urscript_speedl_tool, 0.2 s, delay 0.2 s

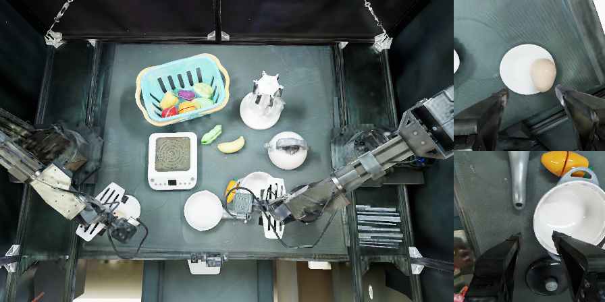R 112 818 26, -21 98 1, 9 1 100, 39. L -313 833 18, 4 100 -5, -53 -2 -85, 60. Camera 908, 1 97 23, 100 -1 0

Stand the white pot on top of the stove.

speedl(in_tool([-0.010, -0.005, 0.016, 0.00, 0.00, 0.00]), a=5) # right
rq_move(92) # right
speedl(in_tool([-0.003, 0.017, 0.019, 0.03, -0.19, 0.08]), a=5) # left
rq_move(0) # left
